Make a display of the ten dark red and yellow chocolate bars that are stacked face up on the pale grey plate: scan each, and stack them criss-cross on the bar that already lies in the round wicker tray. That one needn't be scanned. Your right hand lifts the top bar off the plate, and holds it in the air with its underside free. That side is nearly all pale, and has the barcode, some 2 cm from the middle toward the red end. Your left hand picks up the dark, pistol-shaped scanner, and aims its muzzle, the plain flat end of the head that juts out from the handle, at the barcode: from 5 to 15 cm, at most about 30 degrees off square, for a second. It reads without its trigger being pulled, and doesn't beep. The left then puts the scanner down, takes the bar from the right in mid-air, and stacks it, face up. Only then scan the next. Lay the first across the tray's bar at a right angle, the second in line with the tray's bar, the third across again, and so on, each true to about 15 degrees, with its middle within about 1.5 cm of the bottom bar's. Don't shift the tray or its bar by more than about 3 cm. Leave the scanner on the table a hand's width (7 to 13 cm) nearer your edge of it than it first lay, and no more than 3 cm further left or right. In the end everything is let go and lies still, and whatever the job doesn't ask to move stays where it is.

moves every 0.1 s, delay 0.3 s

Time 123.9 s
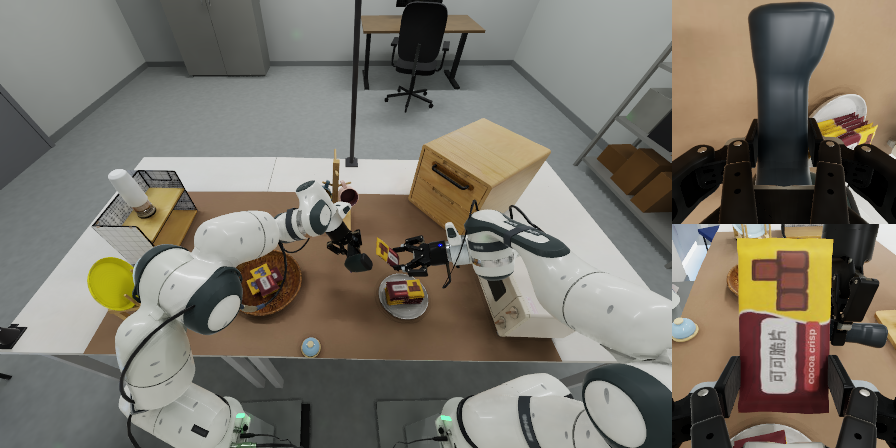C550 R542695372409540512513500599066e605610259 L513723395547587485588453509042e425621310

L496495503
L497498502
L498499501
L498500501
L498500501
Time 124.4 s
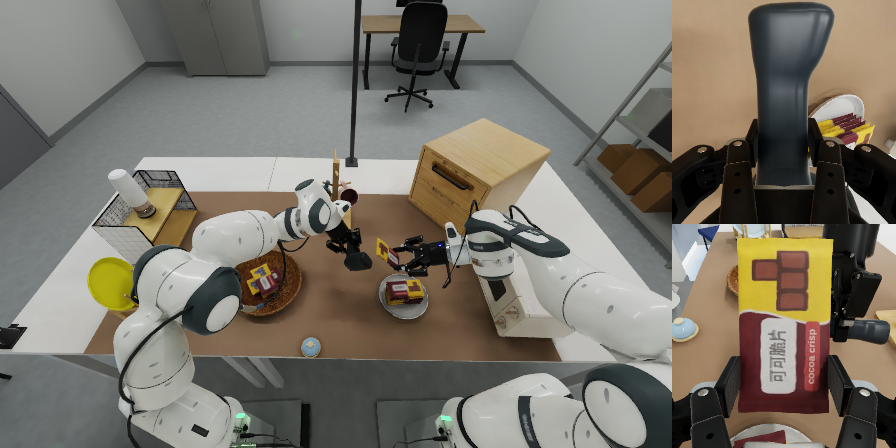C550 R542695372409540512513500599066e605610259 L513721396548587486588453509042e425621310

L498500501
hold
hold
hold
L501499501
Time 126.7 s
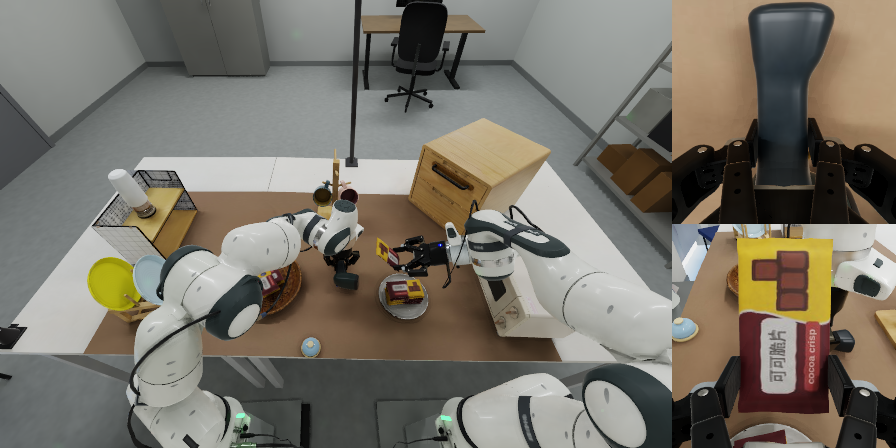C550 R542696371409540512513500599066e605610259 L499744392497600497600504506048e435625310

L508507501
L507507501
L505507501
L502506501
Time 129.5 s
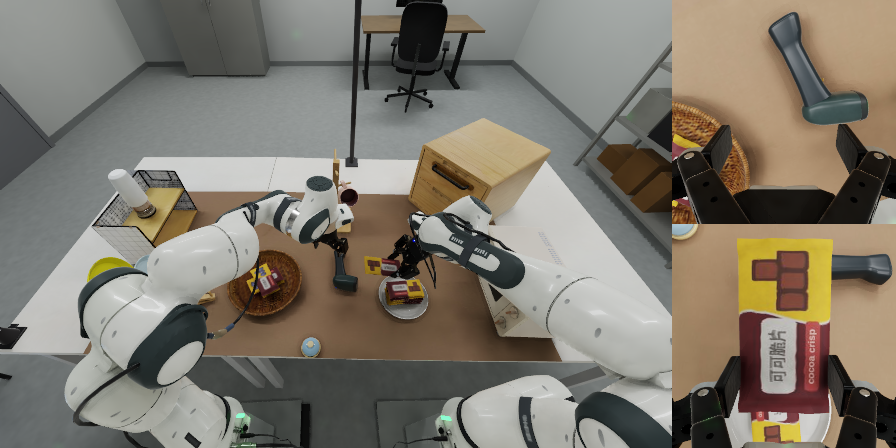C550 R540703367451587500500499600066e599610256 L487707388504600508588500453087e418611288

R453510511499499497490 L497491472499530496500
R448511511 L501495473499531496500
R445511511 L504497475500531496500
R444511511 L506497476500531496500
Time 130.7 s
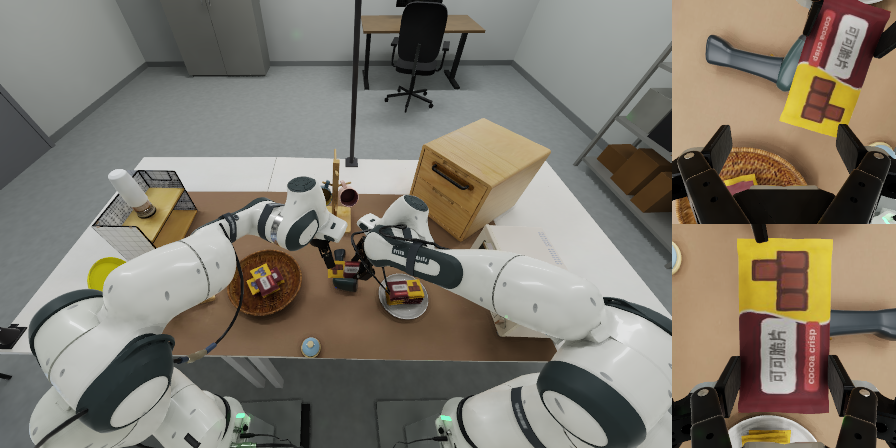C550 R509709369459591499498500600066e591610271 L489700376516599504524500403087e411608277

R491503505 L505514487499512496500
R491503505 L505515490499508497500
R492504505 L505514492499505497500
R495503504 L505514493499504497500
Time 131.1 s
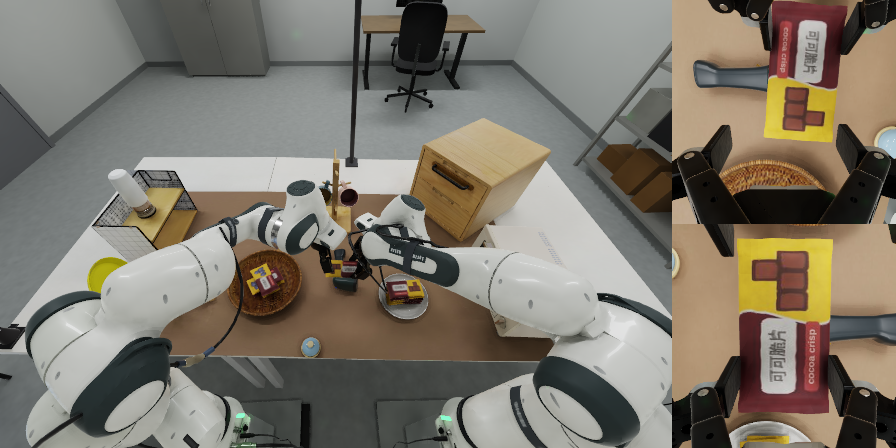C550 R508709370459591499498500600066e590610273 L490702373518598502506501400087e411608276

R498502503 L505513493498503497500
L505513494498503498500
L505512494498503498500
R501499499 L505510494499503498500
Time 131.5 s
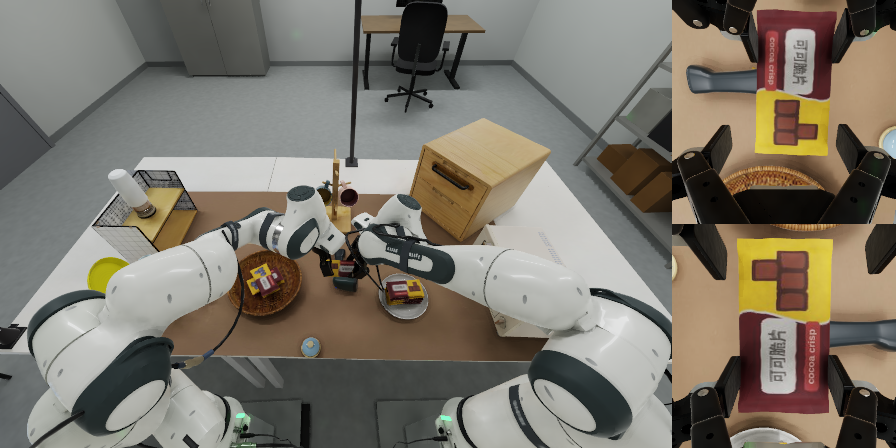C550 R506710371459591498498501600066e589610275 L491705373519598503504502400087e411608277

R501499498 L505509494499503497500
R501499498 L504507493499503497500
R501499498 L504506493498503497500
R502499498 L503504493498503498500
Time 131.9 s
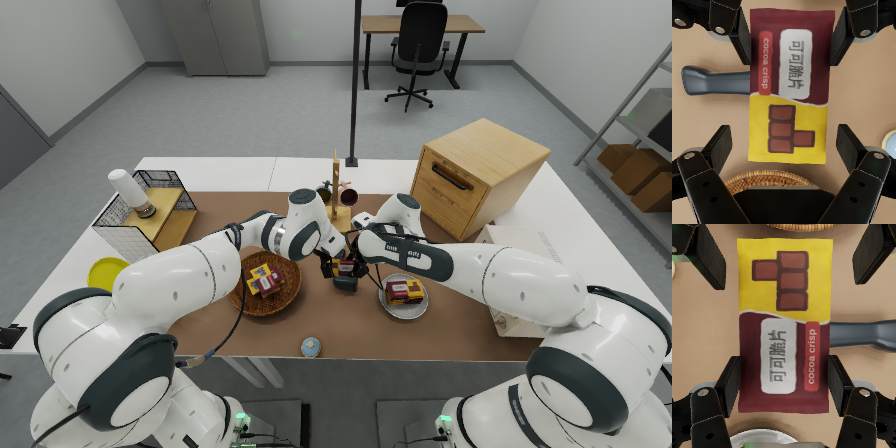C550 R506710372459591498498501600066e589611276 L492708373519598503504502400087e412608278

R502499499 L503503494498503498500
R502499499 L503503494499503498500
R502499498 L503502494499503498500
R501499498 L503502494499502498500
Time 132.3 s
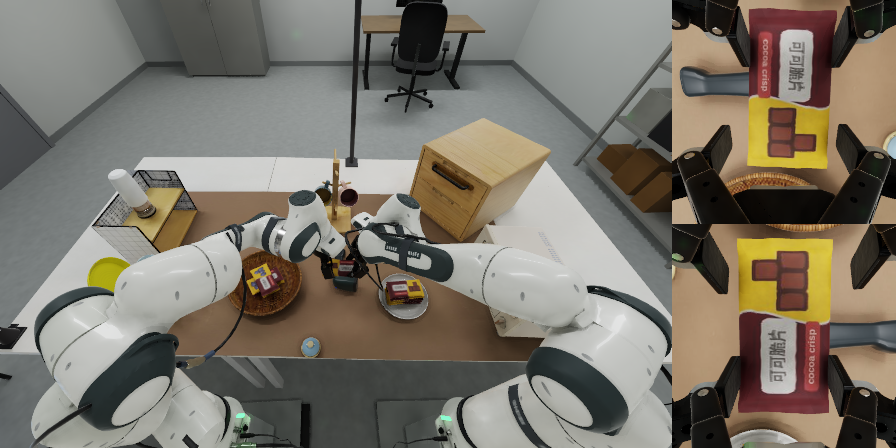C550 R506710372459591498498501600066e589611275 L492708373519598502504502400087e412608278

R501499498 L502502496
R501500498 L501501497
R501501498
R501501498
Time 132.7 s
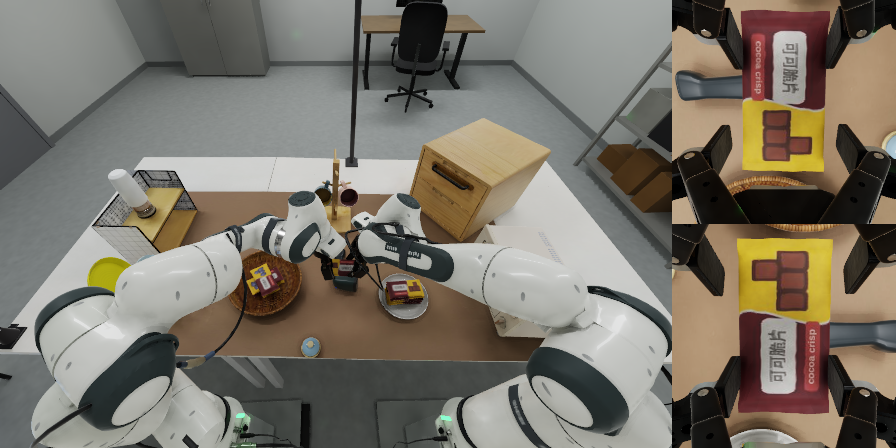C550 R506709372459591498498501600066e589611275 L492709372520598501502500400087e412608278

R501501498
R501501498
R501501498 L499498499
L499498499
L499498500
hold
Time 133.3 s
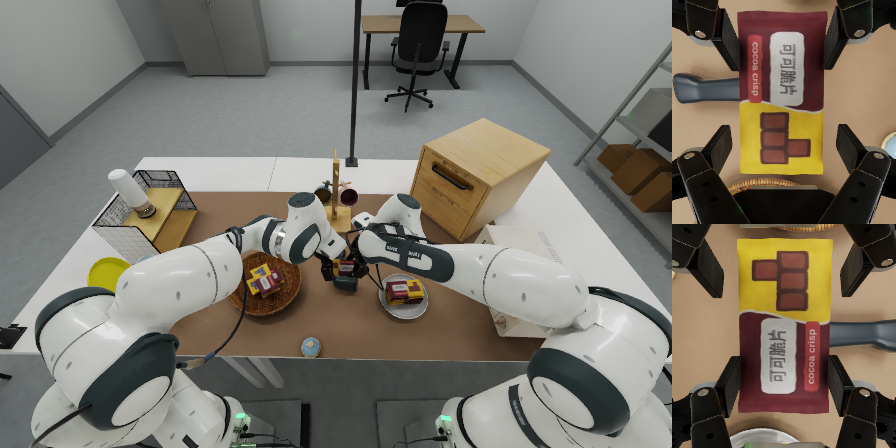C550 R506710371459591498498501600066e589611275 L493709371521598501501501400087e412608278

hold
hold
hold
hold
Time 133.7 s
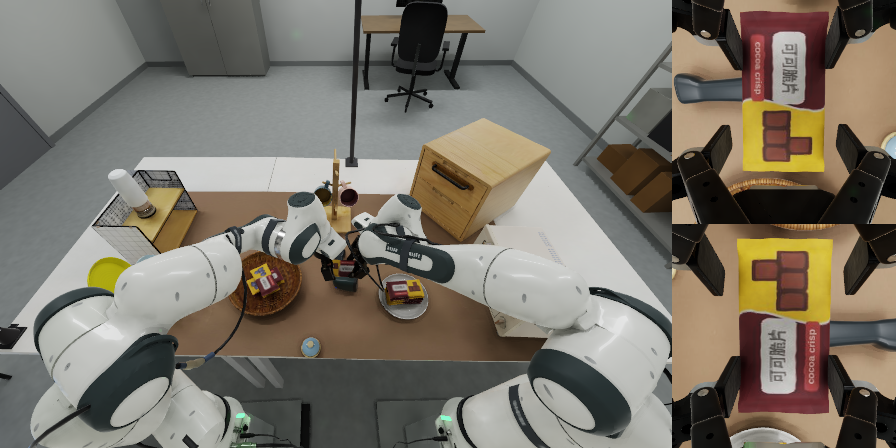C550 R507710371459591498498501600066e589610275 L493709371521598501501501400087e412608278

L499500500499500500460
L499500500499500500460
L499500500499500500460
L499500500500500500460
L499501500499500501460
L499501500499500501460
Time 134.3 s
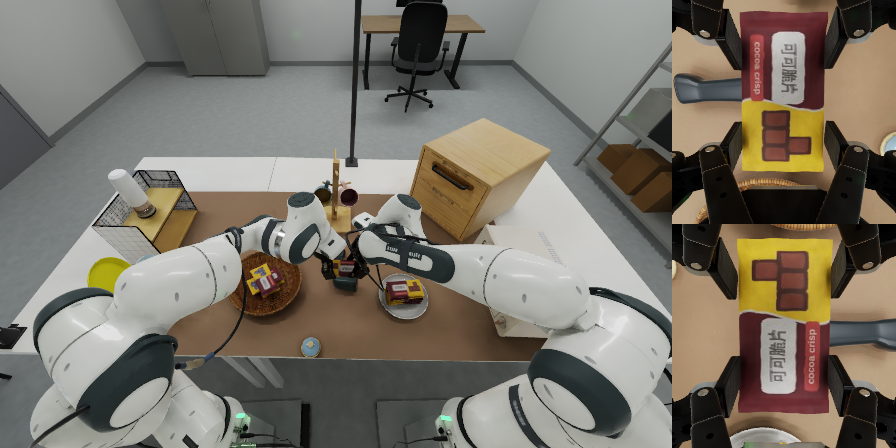C550 R507710371459591498498501600066e589610275 L493709371521598501502501400066e412608278

L499501500499500501460
hold
hold
hold
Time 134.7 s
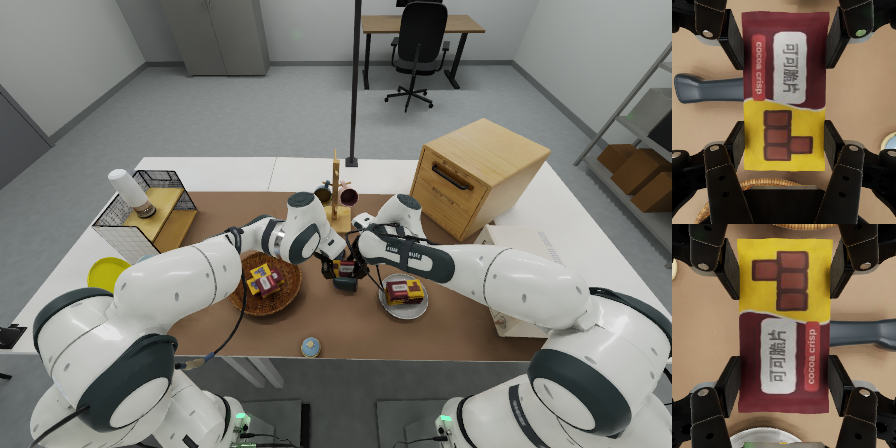C550 R507710371459591498498501600066e589610275 L493709371521598501502501400066e412608278

hold
R499499501500500500522
R500499501500500500522
R500499501500500500522
R500499502500500500515
L503498503
L504498503
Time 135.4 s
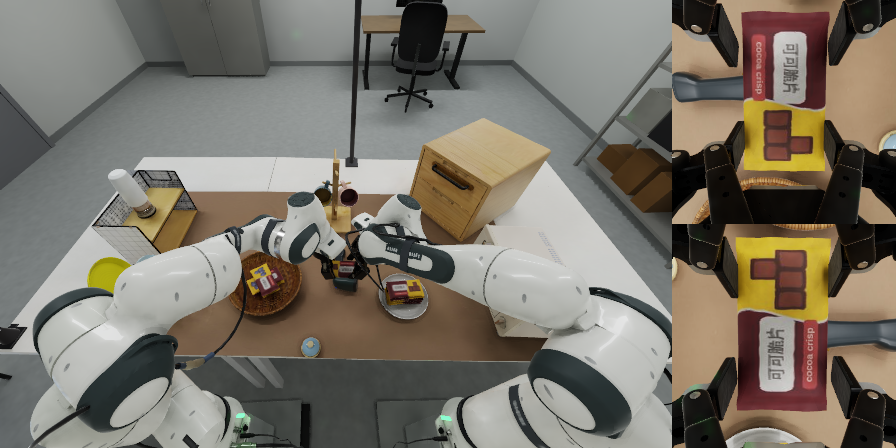C550 R507710371459591498498501600084e589610275 L492709370520598499502499400066e412608278

L503498503
L503499502
L502500501
hold
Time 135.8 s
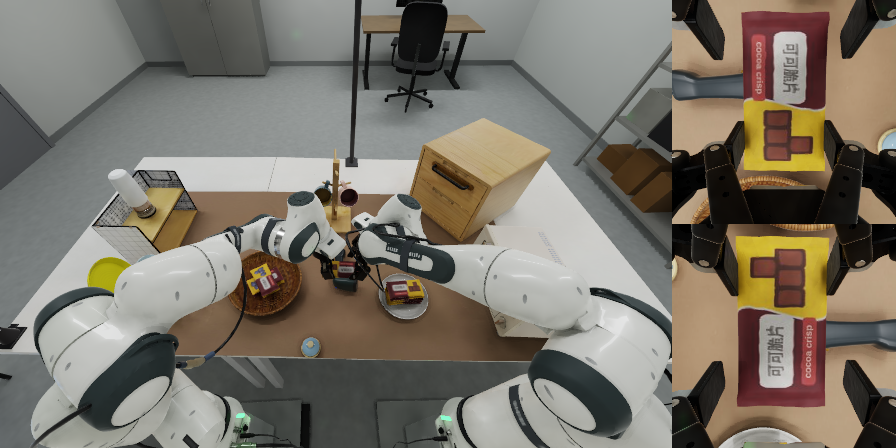C550 R507709371459591498498501600087e589610275 L492709371520598499502499400066e412608278

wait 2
R503496500 L492500501
R507491500 L485499500
R518490499 L470501500501497499490
R529491497500499499500 L456503499501495499490
R535492495 L449505497502494499490
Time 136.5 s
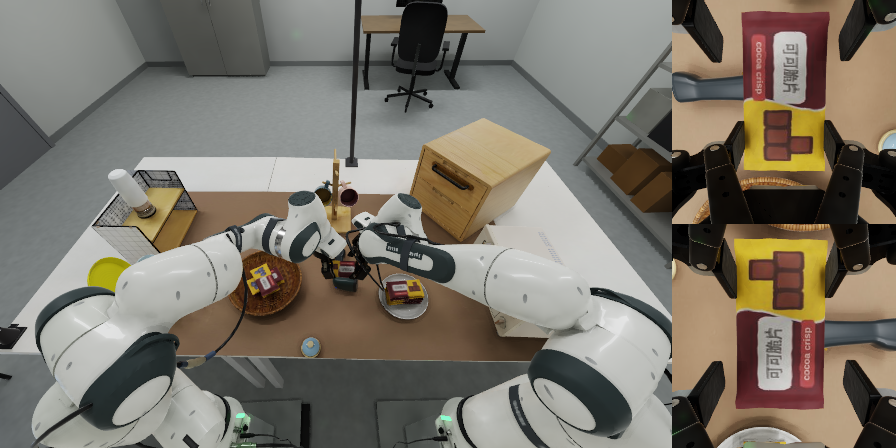C550 R507708372459591498498501600087e590610274 L491709372520598500502499400066e412608278

R542501492500497498500 L446506495502493498490
R547510489500497498500 L446508494503492497490
R550516487500497497500 L446510493503491497490
R541515487501497498500 L458509493503493497490
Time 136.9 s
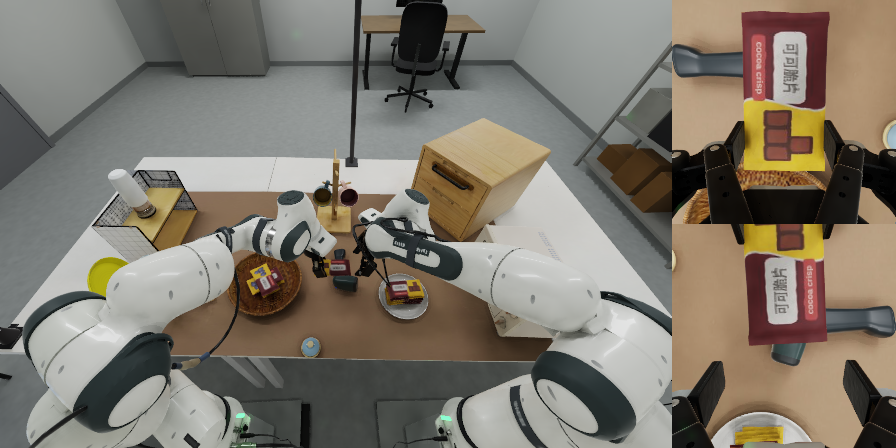C550 R514706373459591498499501600087e591610272 L481711373520598500509498400066e409608276

R540515487501497498500 L459509492503493497490
R542515486501496498500 L458510493503492497490
R547517487501496498500 L453511494503490497490
R539514488501497499500 L460509494502492497490
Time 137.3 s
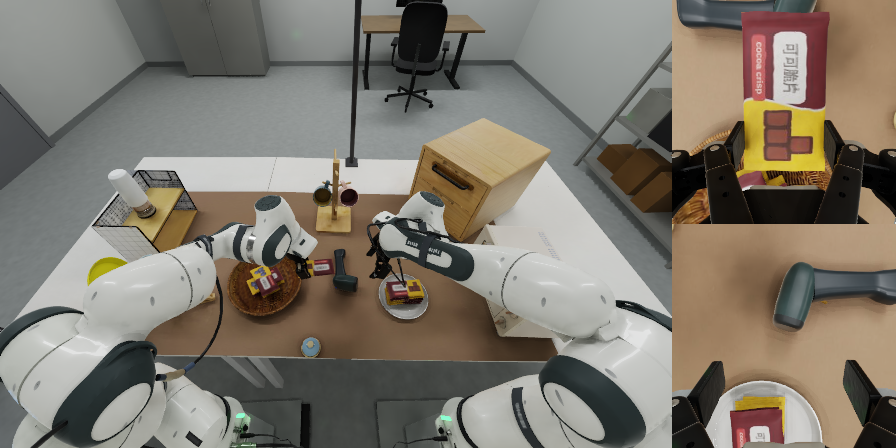C550 R526711372461592497498502600087e593610269 L468714374520598503518499402066e405607271

R540515488501497499500 L459509493502492496490
R541515487501497499500 L458510494503491496490
R546517487501497498500 L454511494503490496490
R538514489501497499500 L463509493503492497490
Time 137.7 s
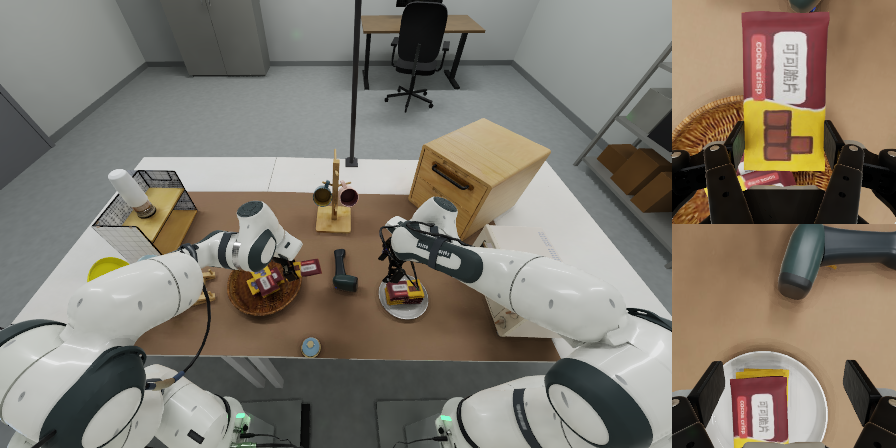C550 R537716370463593497496502600087e595610267 L456717374521598505527499404066e403607268

R538514489501497499500 L462509493503492497490
R538515489501497499500 L461510493503492497490
R543517489502497498500 L455512494503491496490
R535514489502497499500 L463510494503493497490
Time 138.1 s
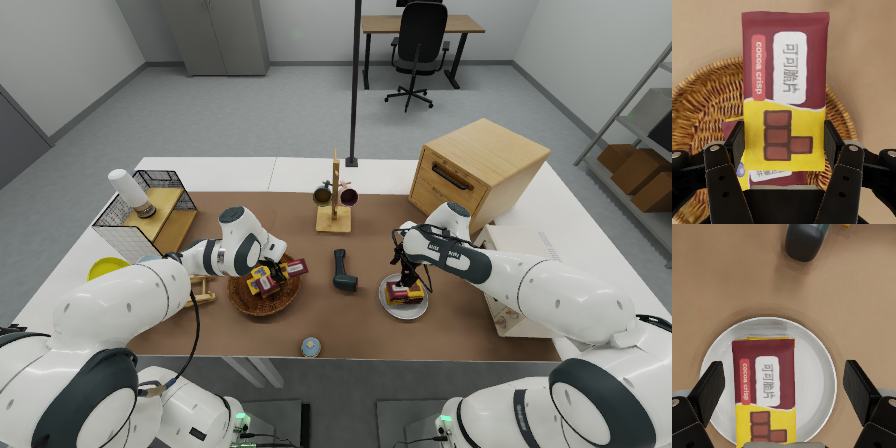C550 R550721369465594496494502600087e596610266 L443721375521597508538500407066e400608265

R530515490502497499500 L464511494503493497490
R524516492502498500500 L469511494503493497490
R521516493502498499500 L470511494503493497490
R518516494503498499500 L473511494503494497490
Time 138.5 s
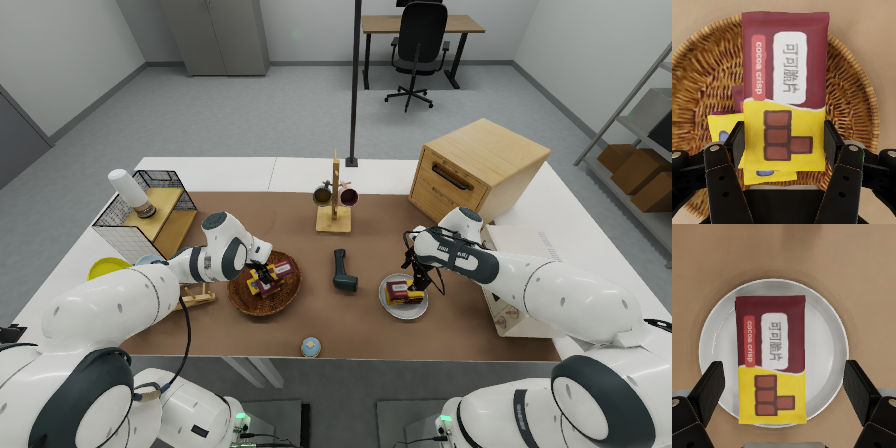C550 R559725367466594495493503600087e597610265 L432724375521597510545500411066e399608264

R514512496503498500500 L481508494503496497490
R509513497 L488509494502498497490
R506513498 L493510495502499497490
R504514498 L495511496502499497490
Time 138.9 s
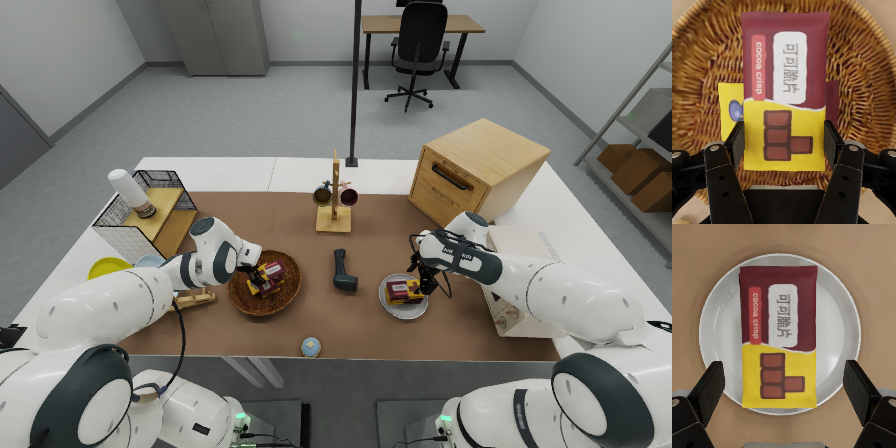C550 R564729366467594495492503600087e597610265 L424727375521597513552500414066e398608263

R503514498 L495512496502499498490
R502514499 L496513497502500498490
R501514499 L496513497502500498490
R500513499 L496513498502500498490
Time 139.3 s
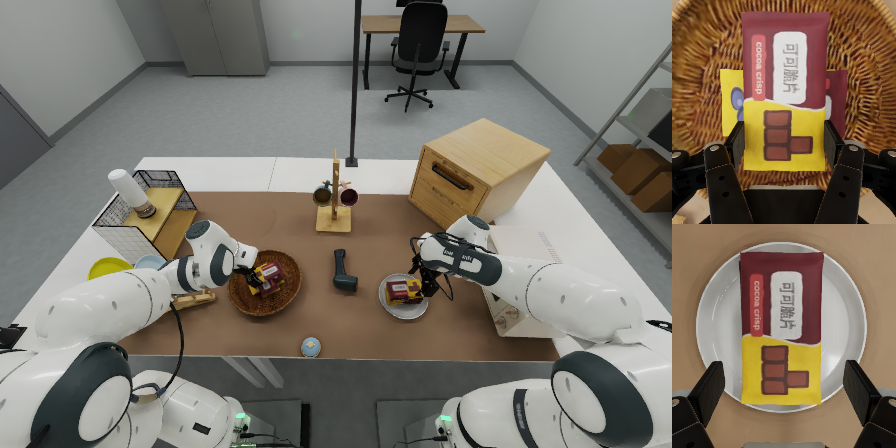C550 R565731365468595495492502600087e597610266 L422729375521597513553500415066e398608264

R500511499 L497511498502500498490
R499508499 L498508498502500498490
R499506499 L499506497502500497490
R498505499 L500504497502500497490
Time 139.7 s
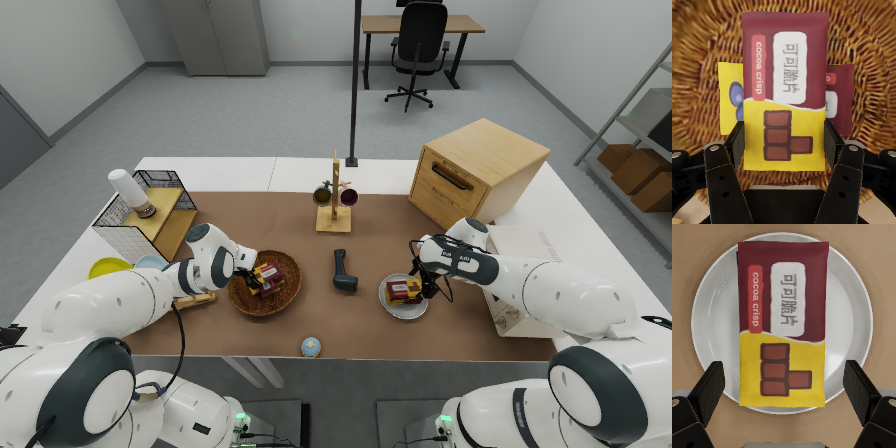C550 R566734365468595495491502600087e597610267 L421732375521597513553500415066e399608265

R498504499 L500503497502500497490
R499504499 L501503497
R499503499 L501503497
L502501497
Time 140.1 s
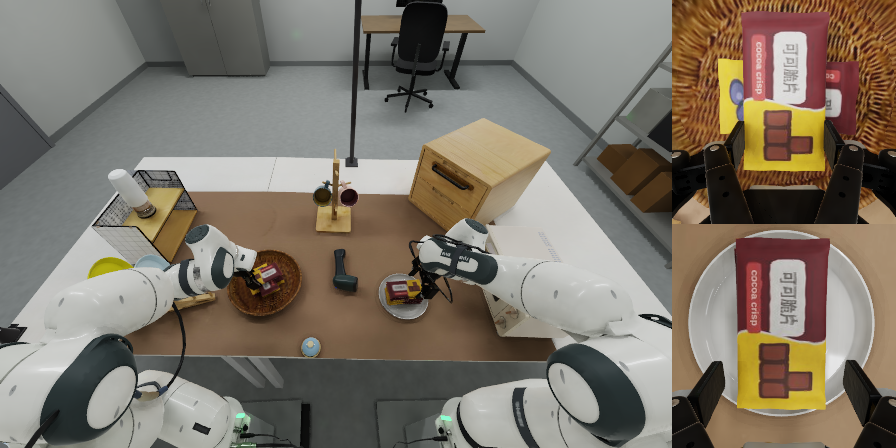C550 R566735365467594496491501600087e597610268 L420733375522597514554500416066e399608266

L502500498
L502498499
L501497500
L501497500
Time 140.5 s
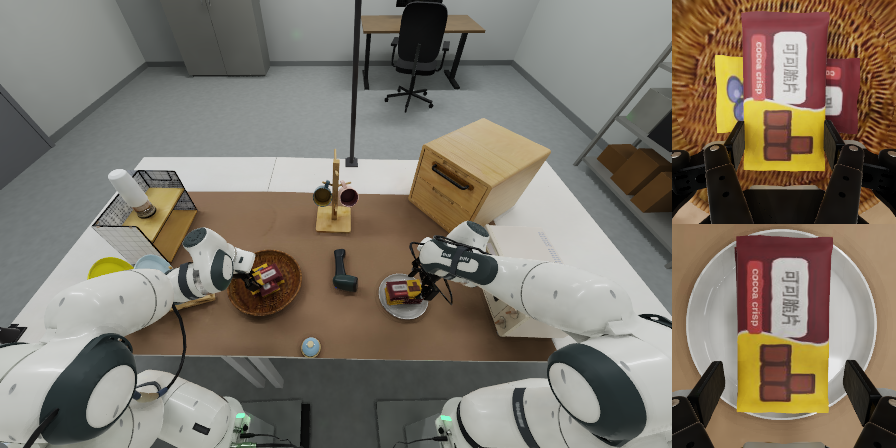C550 R565736365467594496491501600087e597610268 L420734374523596515553500415066e398608266

L500498500
hold
hold
hold
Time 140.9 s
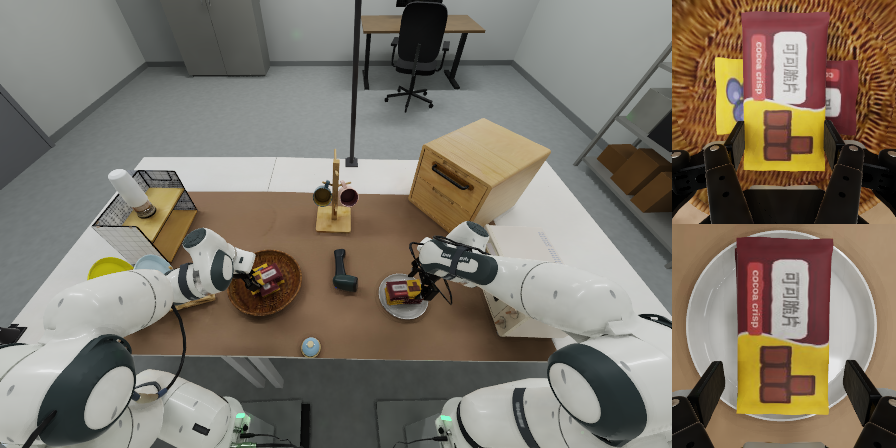C550 R565736365467594496491501600087e597610268 L421733374523596515553500415066e398608266

hold
L500501500
L500502500
L500503500
L500504501
L500503501
L499503502
R500499500499500499460 L499503502500500501522
R500499500499500499460 L499503502500500501522
R500499500499500499460 L499503502500500501522
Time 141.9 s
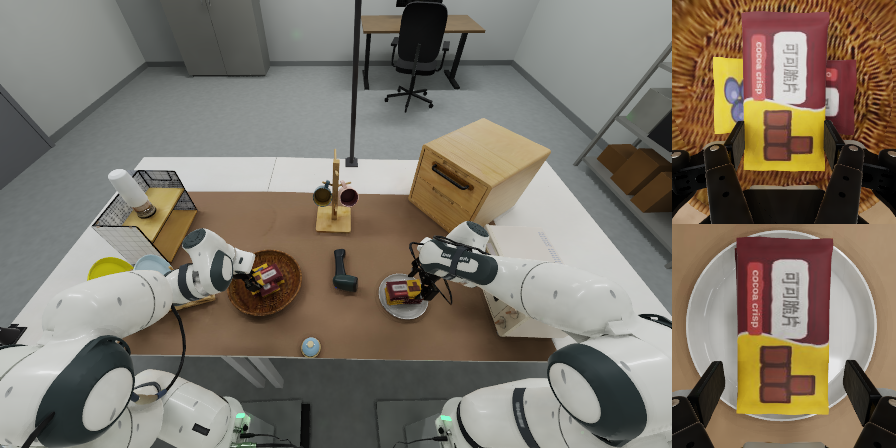C550 R565736365467594496491501600087e597610268 L421734374524596515553500415066e398608265

R500499500499500499460 L499503502500500501515
R500499500499500499460 L499503502
R500499500499500499460 L500503502
R500500500499500499460 L500502501
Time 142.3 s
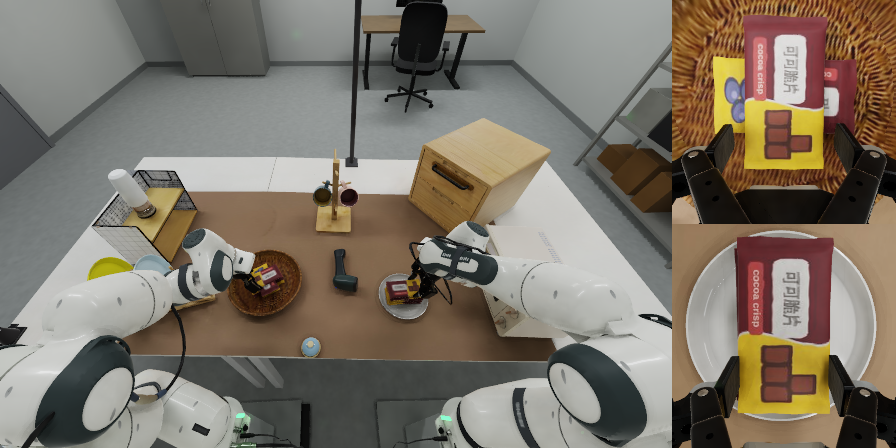C550 R565735365467594496491501600066e597610268 L421734374524596515553500415087e398608266

hold
hold
hold
hold
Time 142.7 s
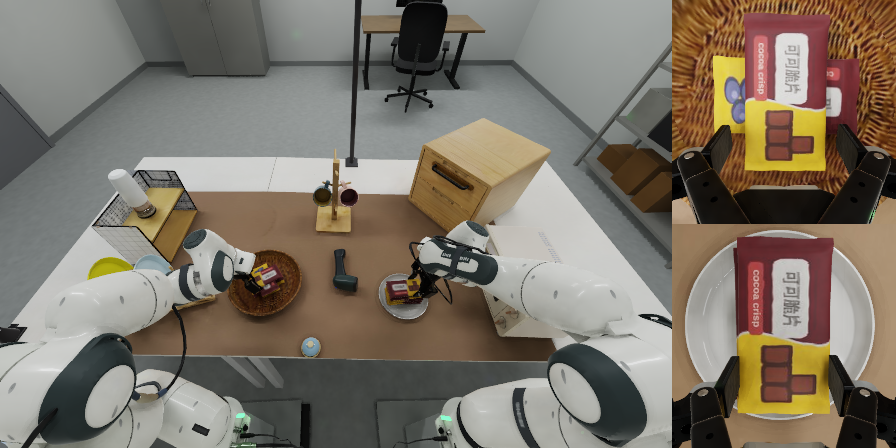C550 R565735365467594496491501600066e597610268 L420735374523596515553500416087e398608266

hold
R500490500 L499488500
R500481500500500501490 L498478499500499500500
R497470501501501504490 L510472500498494501500
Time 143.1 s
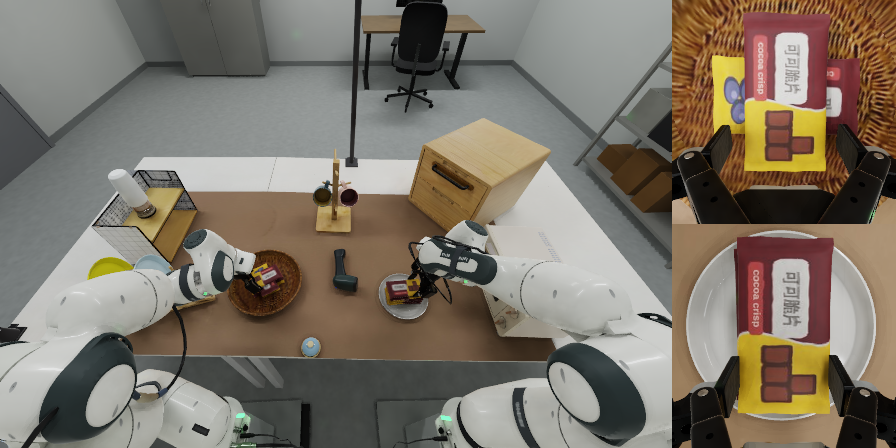C550 R565735365467594496491501600066e597610268 L421735374523596515553500415087e398608266

R495463501501502507490 L521470499496488501500
R493464500502504510490 L533477501494484502500
R490467500502505513490 L539485502493481503500
R488471500501505515490 L539493504493481503500
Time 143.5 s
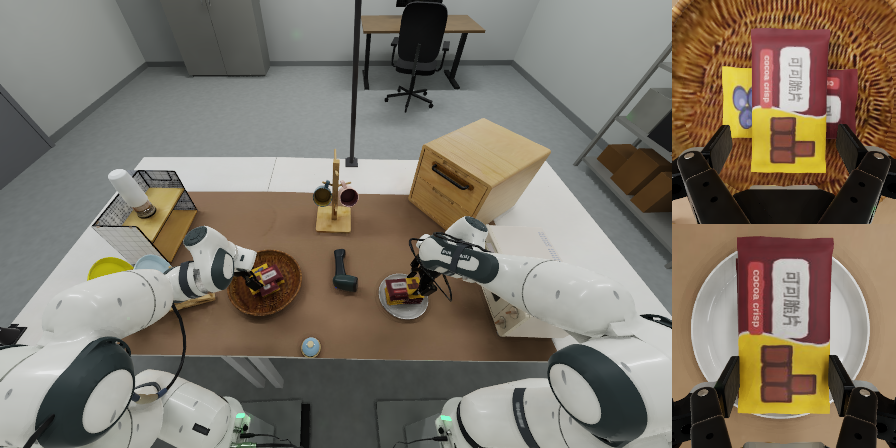C550 R564730366466594495491502600066e598610266 L424729376523596517556501417087e399608265

R487474500501504516490 L538497506492480504500
R485476501502503517490 L537500509492479504500
R484477502503502517490 L536501511492479504500
R483476502503502518490 L537501512492479504500
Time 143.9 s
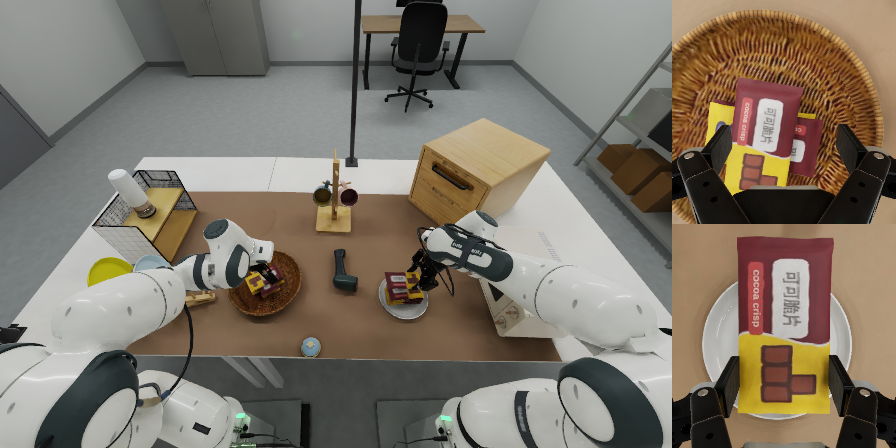C550 R561722367456590496497502600066e599610263 L438725377519597517569499427087e402608265

R483476502503502518490 L537501513492479504500
R484475502504502518490 L537500514492479504500
R484475502504502518490 L537499515492479504500
R484475502504503518490 L537499515492479505500
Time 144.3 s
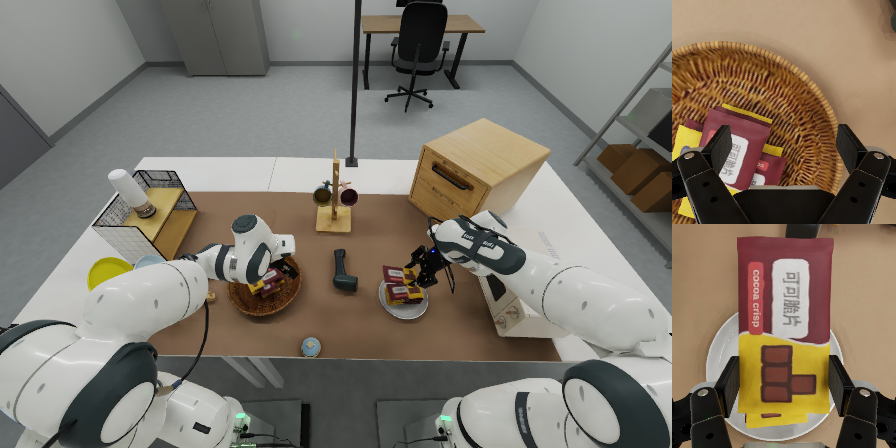C550 R557717368444583499500502600066e600610261 L452725379514598515581497441087e407608271

R484475502504503517490 L537499516492479505500
R484475503504503517490 L537499516492479505500
R484475502504503517490 L538499517493479505500
R485476502504503517490 L538499517493479505500
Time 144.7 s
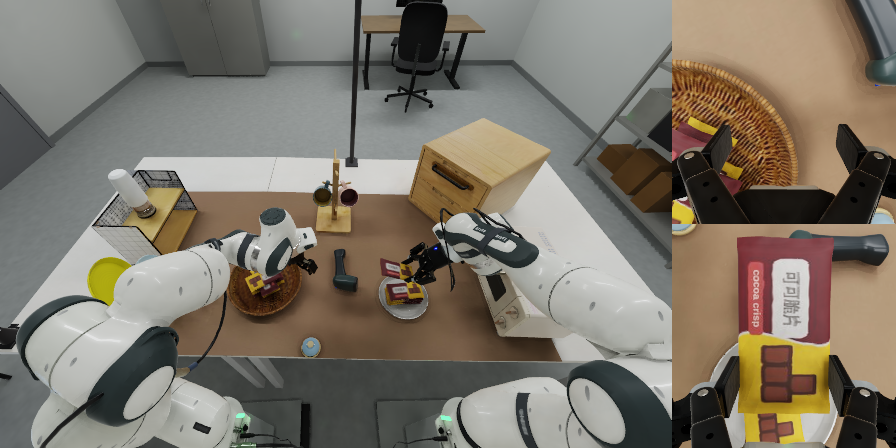C550 R553711369432573502504502600066e601610261 L466725382510599512590496457087e412609279

R486476502504503517490 L540499517493479505500
R486476502504503517490 L541499517493479505500
R487477502504503517490 L538499517494480505500
R490482501504503513490 L526499515495484505500
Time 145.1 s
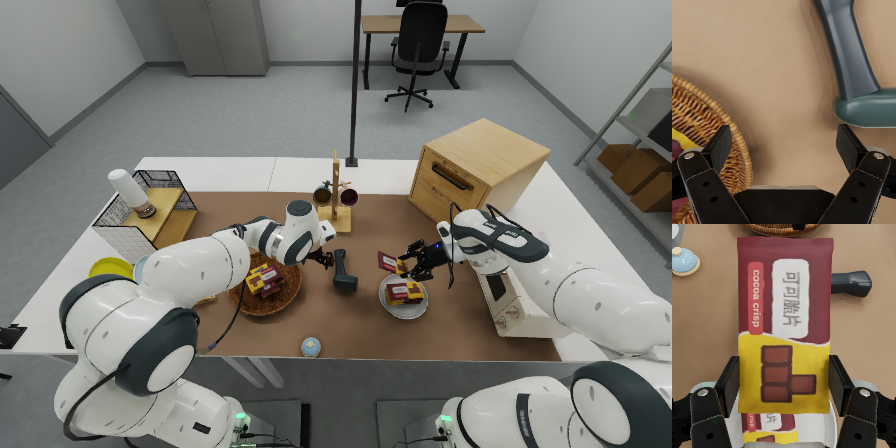C550 R548706370422563505508502600066e602610260 L480725384506600508596497474087e417611288

R492485501504503512490 L521499514496486505500
R493487500504503510490 L516498512496487504500
R494488499504502510490 L514496511497488504500
R495490498504502509490 L511496510497489504500
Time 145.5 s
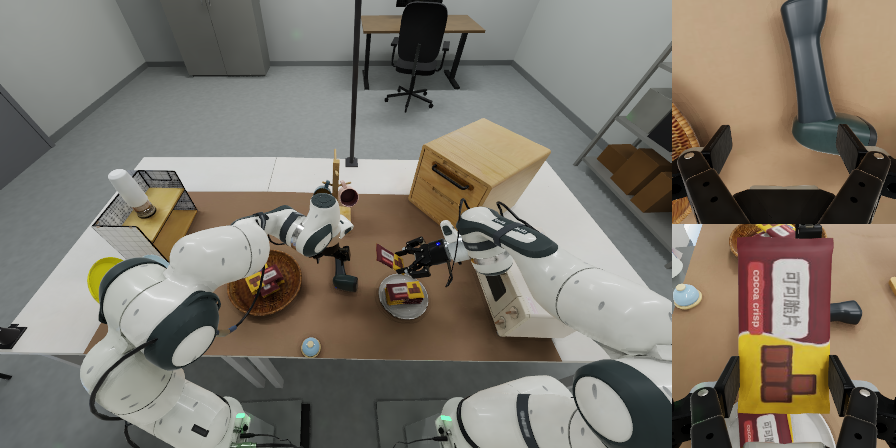C550 R545701371416553507510503599066e603610261 L492725387503600503599497489087e422614297

R497492498504502508490 L508496509498491505500
R497493498504502507490 L505496508498492505500
R498494498504502507490 L504496507498493505500
R498494498504502507490 L503496507498493504500
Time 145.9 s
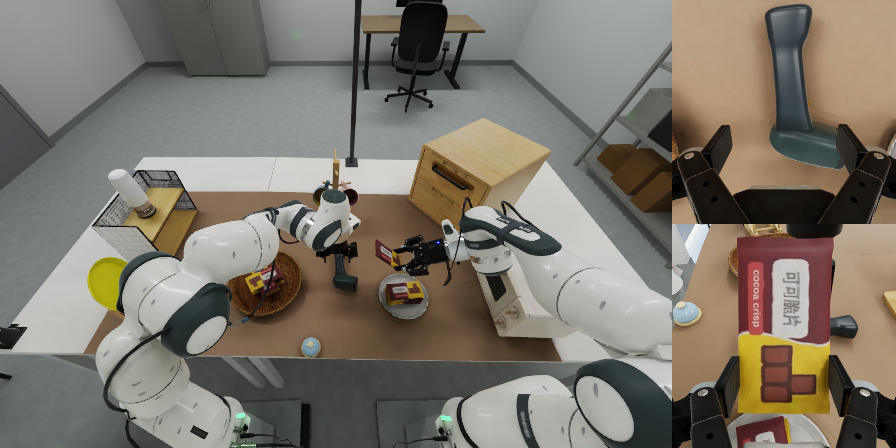C550 R543698372413548509512503599066e603610261 L498725389502600501600498497087e425617302

R498494497504502506490 L502496507499493504500
R498495497504502506490 L501496507499493504500
R499496497504501505490 L498496506499494504500
R500497497504501505490 L495496505499496504500
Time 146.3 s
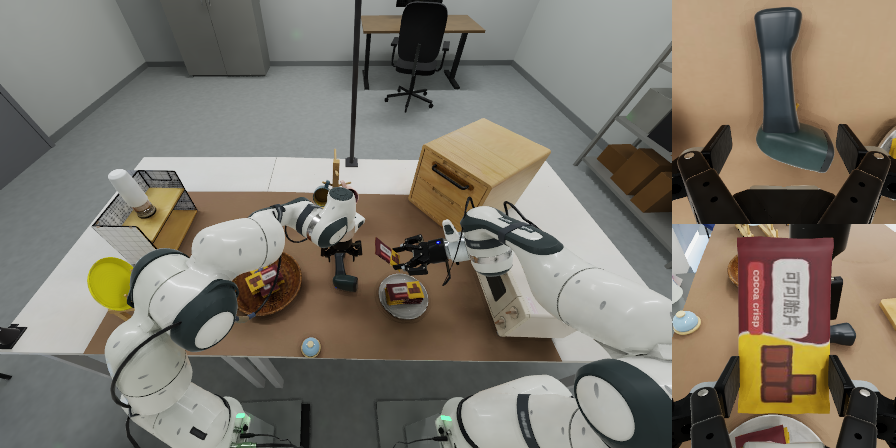C550 R542697372411545510513504599066e604610261 L501725389502600500600498501087e427619304

R501497497504501504490 L493496504500496504500
R501498497504501504490 L492496504500497504500
R501498497504501503490 L491496503500497504500
R501499497504501503490 L491496503500497504500
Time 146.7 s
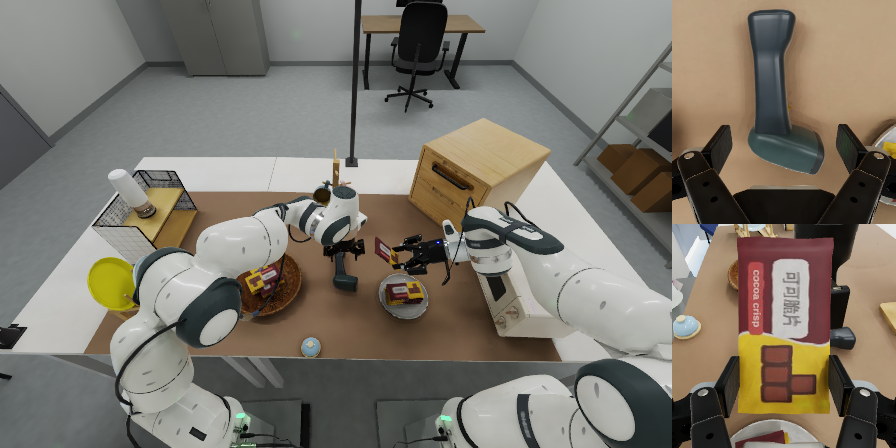C550 R541696372410543510513504599066e604610261 L503725390502600499600498503087e427620305

R501498497503501502490 L493496503500497503500
R501498498 L495497503
R500498499 L496499502
L498500502
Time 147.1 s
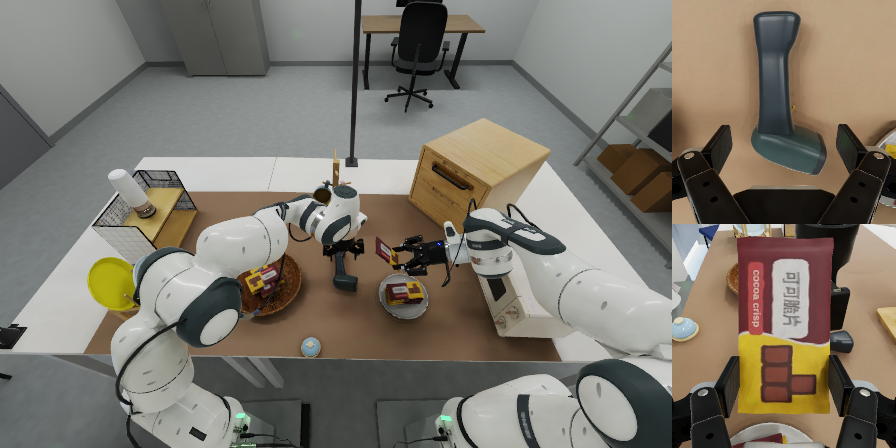C550 R542696372409540512513501599066e604610260 L502725390499600499600501505087e428620306

L499501501
R500502502
R501503502
R501503502
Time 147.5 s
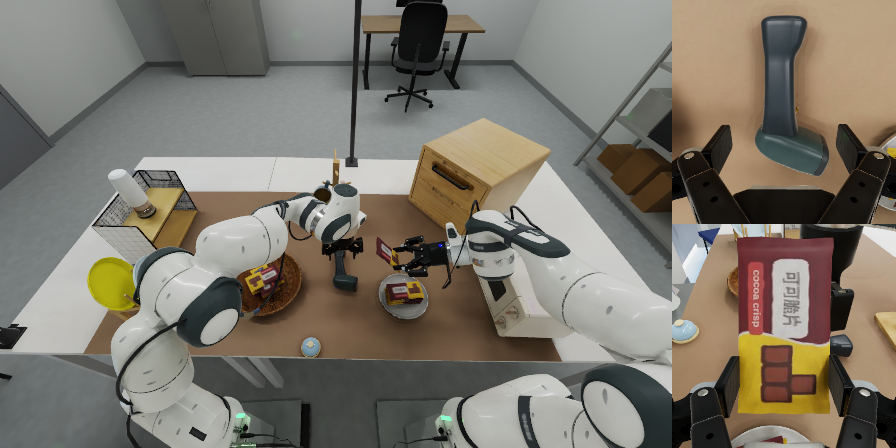C550 R541695371409539512513500599066e605610259 L501724391498600499600502507087e428620306

R500502502
R500502502
hold
hold
L498507500500501500486
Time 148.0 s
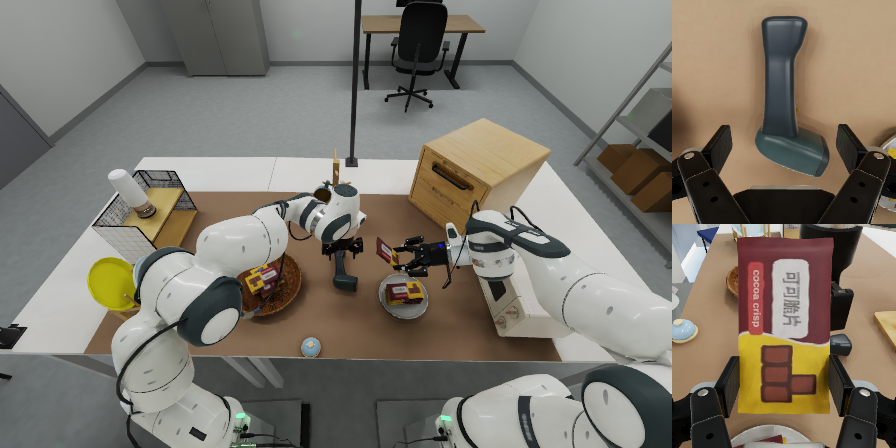C550 R542695371409540513514500599066e605610259 L501724391498600499600502507087e428620306

L496514501500501500486
L495529502500502500487
L494541503
L496545503
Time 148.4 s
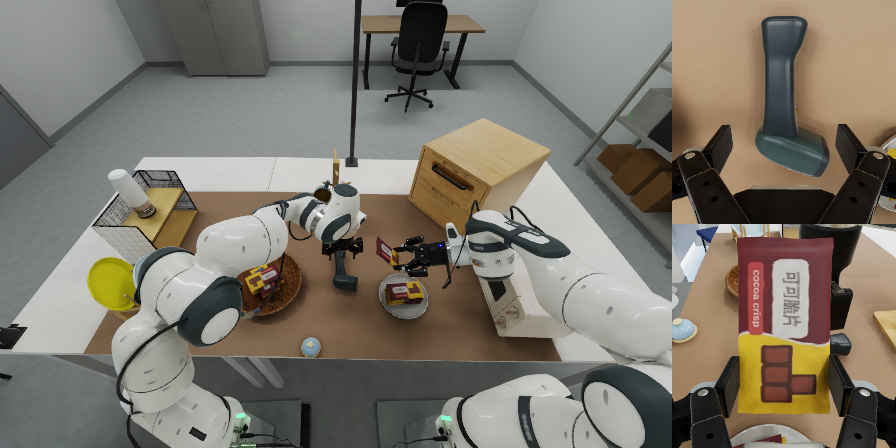C550 R542695372409540513514500599066e605610259 L501725391498600499600502506074e428621307

L497549503
L499549502
L500539501502502498500
L501525501502501499460
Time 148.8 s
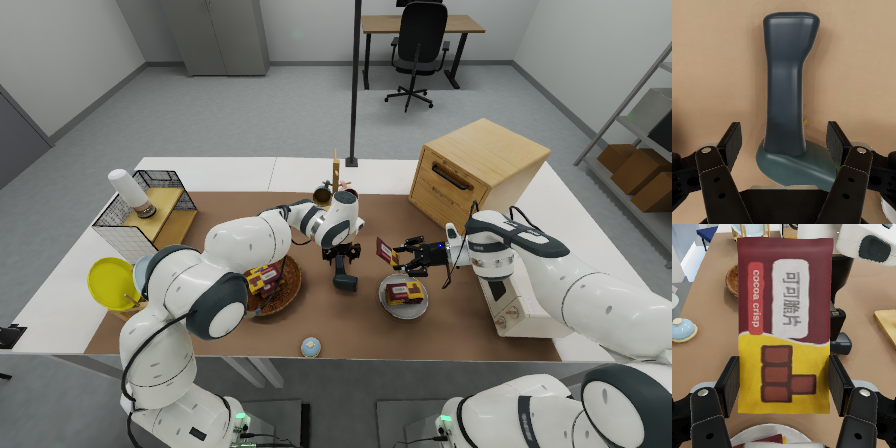C550 R542696371409540513514500599066e605610259 L499736391497600497600504506074e429623310

L501512501502501499460
L501503501503501499460
L501500501503500498460
L501500501503500498460
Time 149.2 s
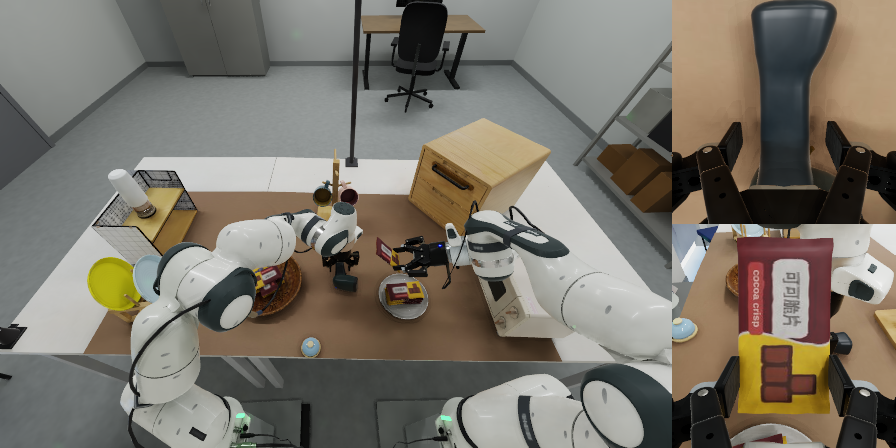C550 R542696371409540513514500599066e605610259 L499746391496600496600504505057e431626314

L501500501503500498460
L500500499502500499460
L499500498
L498500497
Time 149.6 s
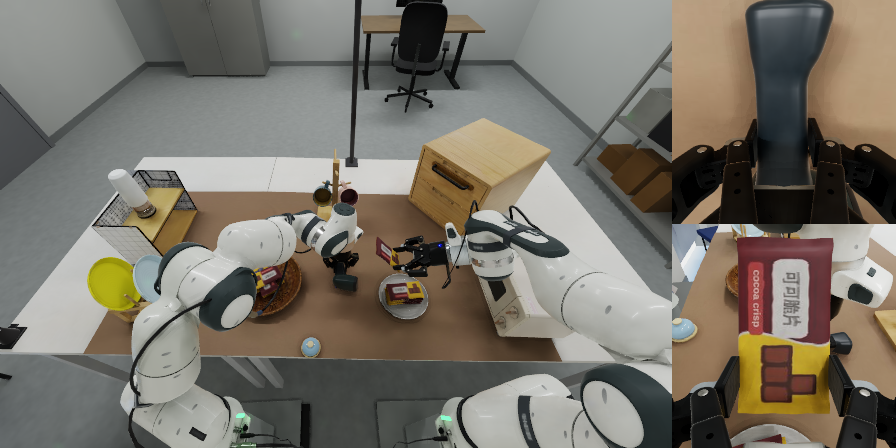C550 R542696372409540513514500599066e605610259 L499746392498600498600503505043e431626314

L498500497
L498500497
L499489498499500498490
L500477499498500496490
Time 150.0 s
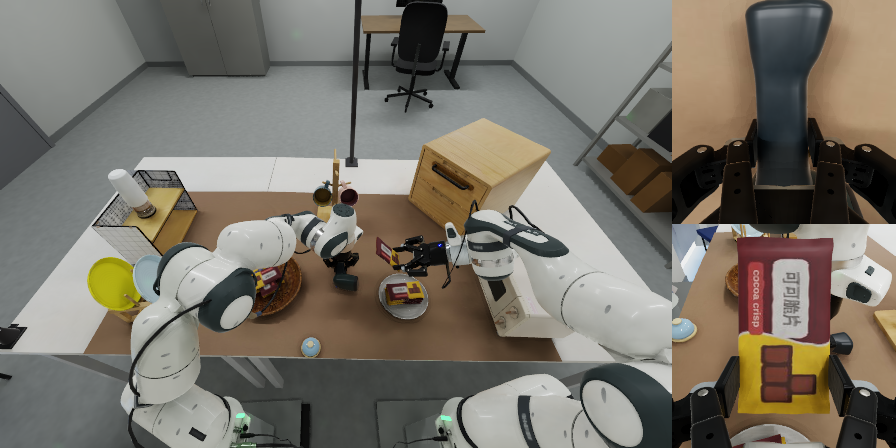C550 R542696372409540513514500599066e605610259 L499746392498600499600502505043e431626313

L504465500497500490490
L507455501495500484490
L507451500493501479490
L508450500492502476490
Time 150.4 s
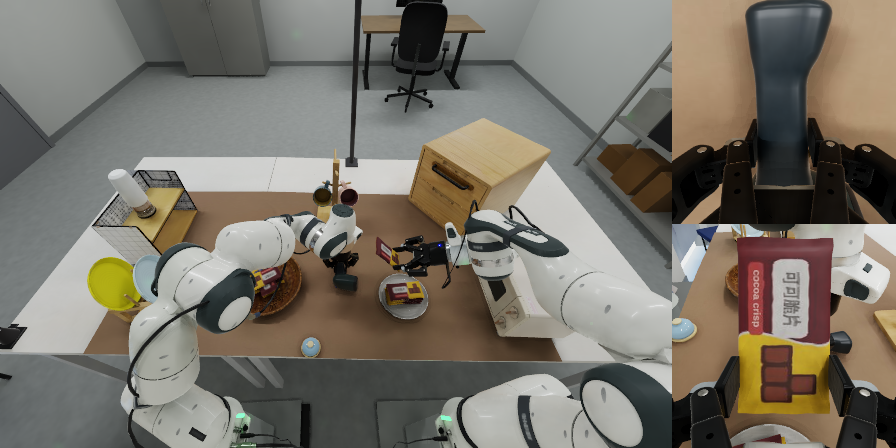C550 R542696372409540513514500599066e605610259 L500744392500600499600500506043e429624312

L509451499492502474490
L511452498492503474490
L512454497492503474490
L512454496492504475490
